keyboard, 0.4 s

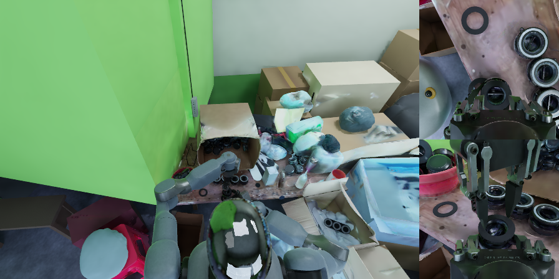R 73 1191 641, -47 57 67, 82 1 57, 60. L 72 1145 643, 1 100 0, 38 0 92, 43. Camera 1214, -2 73 69, 100 3 0

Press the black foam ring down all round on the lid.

R> x13 L> f1 s1 e42 x1
